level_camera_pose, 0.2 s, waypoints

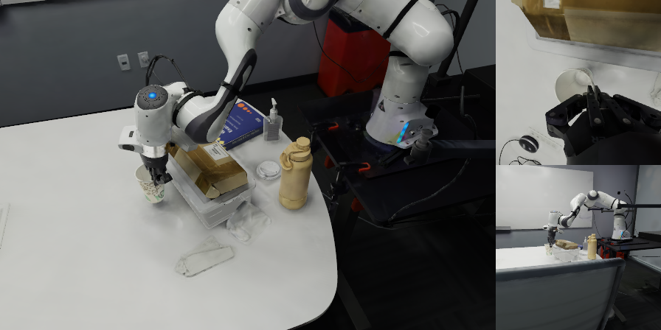R -275 790 731, -17 97 16, 66 23 -72, 9. Camera 935, 0 70 71, 100 0 0
R431697433483597516566523428009

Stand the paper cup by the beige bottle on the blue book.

R433683433486598516567521429009
